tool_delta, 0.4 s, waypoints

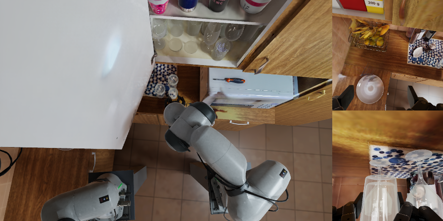R 49 1393 379, -11 46 88, -99 0 -13, 58. L -533 736 152, -4 88 47, 100 0 8, 89. Camera 1496, 0 98 19, 100 0 0

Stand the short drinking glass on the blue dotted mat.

R529499529499500500460 L500500500500500500501
